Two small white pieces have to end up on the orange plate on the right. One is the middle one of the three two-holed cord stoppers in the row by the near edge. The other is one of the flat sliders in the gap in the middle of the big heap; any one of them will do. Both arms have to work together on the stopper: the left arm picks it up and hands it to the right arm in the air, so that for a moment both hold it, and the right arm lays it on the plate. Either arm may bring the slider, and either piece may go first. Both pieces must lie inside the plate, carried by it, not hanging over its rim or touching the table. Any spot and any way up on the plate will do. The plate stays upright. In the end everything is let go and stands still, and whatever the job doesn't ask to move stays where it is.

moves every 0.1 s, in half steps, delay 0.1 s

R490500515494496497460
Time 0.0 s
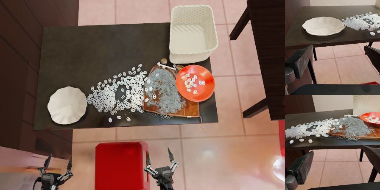C572 R511771279484529594599499517089e539745118 L406772273514529595599499486089e383745112

R481502529489492494460
R468492550486488491460
R461490563482484490466e556546613
R469482552490488493478e552530594
R472484552490488490488
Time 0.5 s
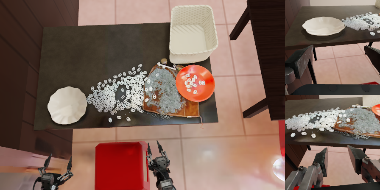C572 R505772289479543588597495526030e550750138 L406772273514529595599499486089e383745112

R464504554480484488500
R465490562486486488500
R471496559485482481500e670390703
R462500562481480483500e626376709
R480492563486484480500
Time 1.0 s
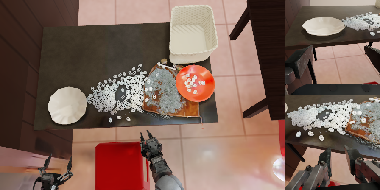C572 R496774299472559576593496537027e574741171 L406772273514529595599499486089e383745112

R479492565486486483500
R468498564480484485500
R479490567486486486500e506382642
R482490570486486483500
R476494570483484483500
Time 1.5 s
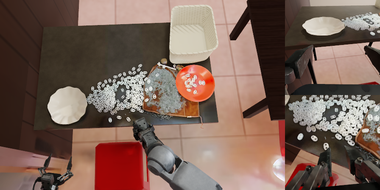C572 R487775313470575559585494552027e580711213 L406772273514529595599499486089e383745112

R478492566486486486500
R480494569486488486500
R475504569482486484500e416366606
R479498567485488484500e411378592
R486506569486488483500
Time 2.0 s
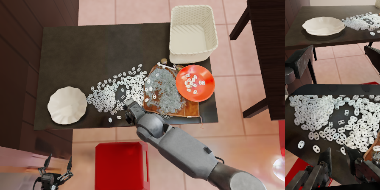C572 R478776327471586541577496563027e565683239 L406772273514529595599499486089e383745112

R482522562483486486500
R483524558483488486500
R499510540493496490500e414448535
R504512533496496490500
R498522524492494491500
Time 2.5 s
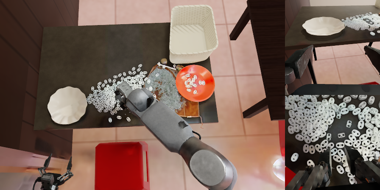C572 R473780337474592528571498570027e544669252 L406772273514529595599499486089e383745112

R491522525490494493500
R494522520493496493500e432494519
R503514517497498494500
R503510514
R501510513499498499500
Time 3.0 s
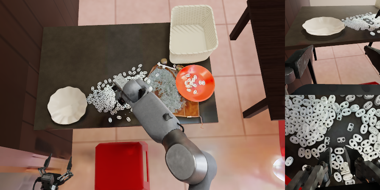C572 R472784341477595522568499573027e529668256 L406772273514529595599499486089e383745112

R496516507e459496506
R496516507e456494506
R503512511500498494500
R504506510
R501504504
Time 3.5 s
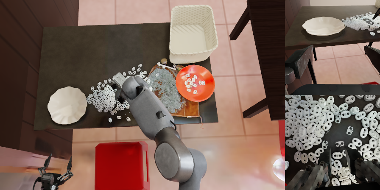C572 R470786343477595520567500574027e523668257 L406772273514529595599499486089e383745112

R501506499
hold
R501504499
hold
hold
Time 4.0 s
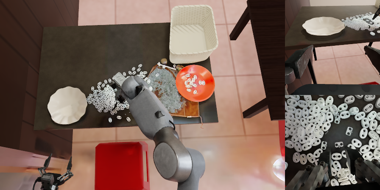C572 R470787343478595520567500574027e522669257 L406772273514529595599499486089e383745112

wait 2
R499506501
R500512503500498500500
R499514501
R499512504
R497512506500498500500e477506502
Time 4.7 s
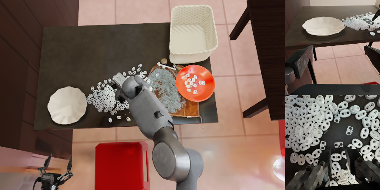C572 R470789344478596520567500575027e521671258 L406772273514529595599499486089e383745112

R499512504e477504502
R504514504
R501514504500498500500
R499512501
R499508501
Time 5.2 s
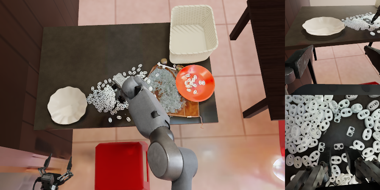C572 R470792344478596519565500576027e518672258 L406772273514529595599499486089e383745112

R499504501
R500504503
R500504503
R500506500
R500500500
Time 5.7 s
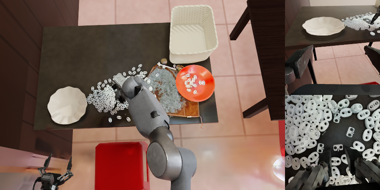C572 R470793345478596519565500576027e518673258 L406772273514529595599499486089e383745112

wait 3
R499502501
hold
R499504501
R500506500 Le479494504
R500504500500500500486 Le479494504
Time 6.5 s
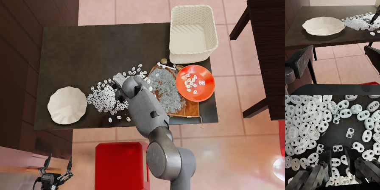C572 R470793345478596519565500576027e517674258 L405772273514529595599499486089e383745112

R499504499500500500486
R499504499500500500490
hold
hold
hold
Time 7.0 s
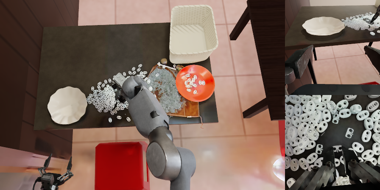C572 R470793345478596519565500576016e517674258 L406772273514529595599499486089e381744112

R500488497
R501476499
R510448502 L515500513500498500460
R521424507501504501500 L532500525500498500460
R518440510 L528498520501500499460e497520525
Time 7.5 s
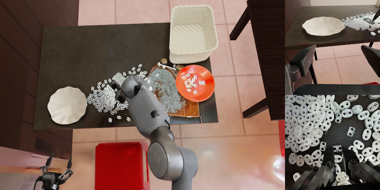C572 R471789344478596518565501576016e519670258 L407772275513529595599499486070e381746114

R531454509504508501500 L531500523493498501468e494526537
R547456502503510503500 L540504530486498503480
R559446504504510504500 L553488541489498500490
R568458510506510503500e541454482 L552490542484498501500
R572478506504510504500e537464484 L556492543479498501500e518554602
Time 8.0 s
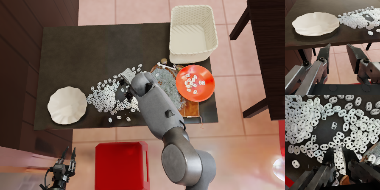C572 R482777345477594523571500571016e529660254 L418774282510541590599500489030e380754132

R583488503504510501500 L556486546477496502500e392526671
R583490503504512501500 L559488546479498504500
R579488504504512501500 L557500545474502511500e345462752
R578490503504510504500 L557500548472502511500e412456743
R579490504504510504500 L553496552474500511500e469456716
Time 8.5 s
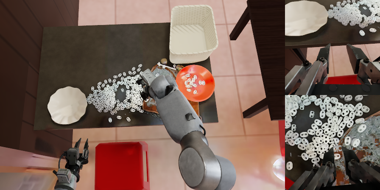C572 R499776345477593527576499565016e538656251 L430774291508558581600497493030e366757167

R582490504504510501500e531484484 L553490555477498508500e512462680
R579490504504510501500e527484482 L553492552477498505500
R581490503504510501500 L554492551479498504500
R582492504504512504500 L551496550477496502500e552464614
R581490503504512504500 L550498549477496502500e514408639
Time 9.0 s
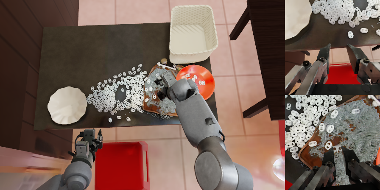C572 R517775345478592532581499559016e547654247 L444774301504576565600499495030e369748208

R581490503504512501500 L543502550479496504500
R579490504504510501500 L530504551481498507500
R579492504506510503500 L537512545479500504500
R582498507506512503500 L525510529486510503500e512446547
R581506506506512503500 L507504519496520501500e478448526
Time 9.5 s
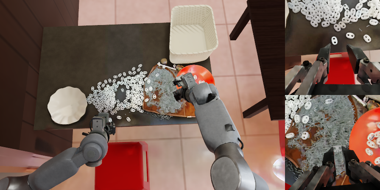C572 R536775345478590537586500552016e556655243 L456776310504588548600499494030e375730232

R579512504506510503500 L496502510500524503500
R578522500501508501500 L501504507497530503500
R578530503501508501500 L507504507496536501500e454392533
R549518505 L493500513500520503500e464400532
R537516501 L488498514501520507500
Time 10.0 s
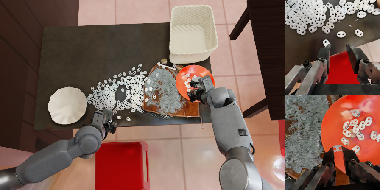C572 R553780346479589540589500546016e561660241 L458778312515589543595498470030e368713238

R530514505 L506506503497534503500
R525510503 L497502511499536504500e492358530
R516502502 L488502517498536507500e508360526
R506494503 L493504515498538507500
R506494503 L494504514498536507500
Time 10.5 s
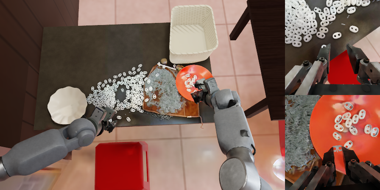C572 R557783346479589540589500545016e562663241 L461779313527590533579498439030e366684245

R506494503 L497506511498536507500e532430513
R503494503 L500506511500538506500
R501496504 L498506513500536506500
L498506510499536504500e542458512
L504504510499536504500e553452515
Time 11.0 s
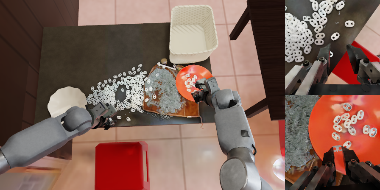C572 R558783346479589541589500545016e562663241 L462781314533592522557499418030e373672248

R499500499500500500507 L497504514500536508500
L497506514500536506500
L503508511499536504500
L501508513500536506500
L504506513501536504500
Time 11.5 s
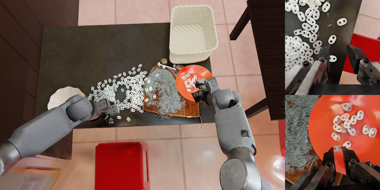C572 R558783346480589541589500545016e562663241 L463782315535593508525499403030e384667251

L503508511500536506500
L501510510500536506500
L504508510501536504500e531532509
L501510510501536504500e525540509
L511506509501530501500
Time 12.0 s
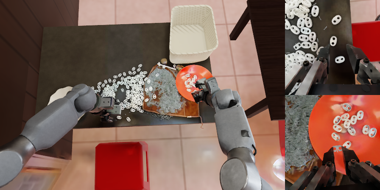C572 R558783346480589541589500545016e562663241 L463785316531595495487499401030e395671253

L513504507501528501500
L507506507500518500500
L504512510500508500500e506536503
L504512507e499536501
L514502500
